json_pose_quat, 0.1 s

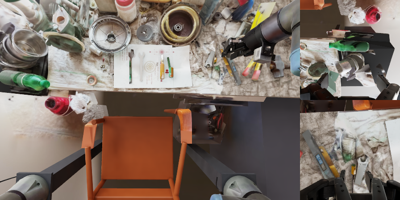R 612 -397 98, 1 14 -99, 14 98 14, 40. L 371 538 410, 46 1 -89, 1 100 2, 87. Camera 374 -61 625, 8 0 -100, 0 -100 0
{"right": {"position": [0.612, -0.397, 0.098], "rotation": [0.003, 0.068, 0.995, 0.069], "gripper": 0.040}, "left": {"position": [0.371, 0.538, 0.410], "rotation": [0.235, 0.008, 0.972, 0.008], "gripper": 0.087}}

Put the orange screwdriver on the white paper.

{"right": {"position": [0.613, -0.396, 0.084], "rotation": [-0.010, 0.069, 0.995, 0.071], "gripper": 0.033}}
